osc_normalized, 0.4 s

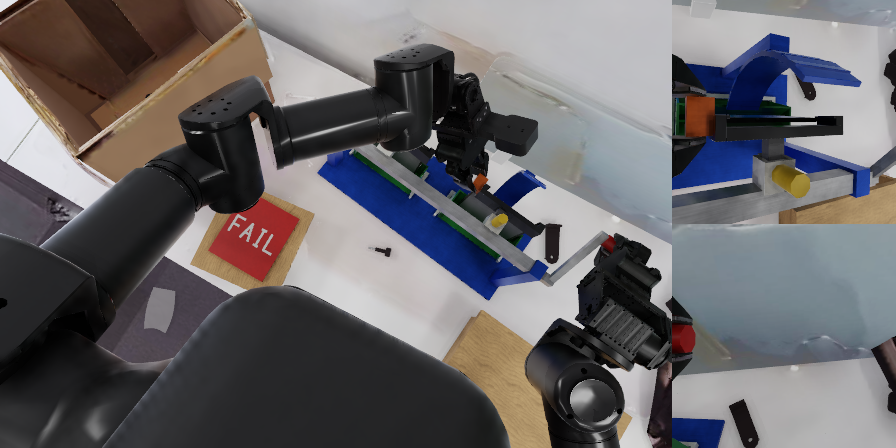R 461 -328 280, 73 -12 -67, -66 11 -74, 20. L 492 -90 200, -14 -56 -82, -98 16 6, 30. Camera 159 20 966, 17 9 -98, 47 -88 0

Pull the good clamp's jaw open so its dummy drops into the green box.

[0.000, 0.000, 0.000, 0.000, 0.000, 0.000, 0.81, 0.002, 0.004, -0.005, 0.008, 0.005, 0.007, 0.11]
